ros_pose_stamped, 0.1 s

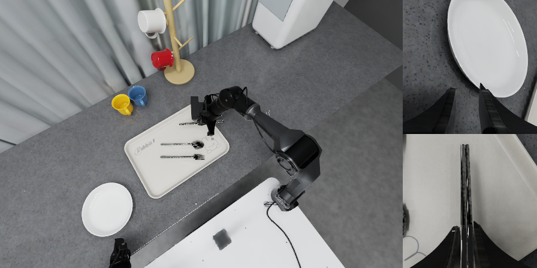R 425 -183 50, 26 38 -89, 86 -51 3, 10. L 204 292 64, 77 -1 -64, 49 -63 60, 23. Camera 155 -4 760, 29 -20 -93, -56 -83 0
right_pose: {position: {x: 0.4251, y: -0.1829, z: 0.0505}, orientation: {x: -0.842, y: -0.483, z: -0.214, w: 0.105}}
right_gripper: {position: 0.0105}
left_pose: {position: {x: 0.2039, y: 0.2920, z: 0.0638}, orientation: {x: 0.819, y: 0.384, z: 0.383, w: 0.188}}
left_gripper: {position: 0.0230}

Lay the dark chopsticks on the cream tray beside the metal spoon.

right_pose: {position: {x: 0.4413, y: -0.1524, z: 0.0709}, orientation: {x: -0.841, y: -0.469, z: -0.254, w: 0.093}}
right_gripper: {position: 0.0000}
left_pose: {position: {x: 0.2123, y: 0.2915, z: 0.0737}, orientation: {x: 0.794, y: 0.463, z: 0.334, w: 0.209}}
left_gripper: {position: 0.0216}
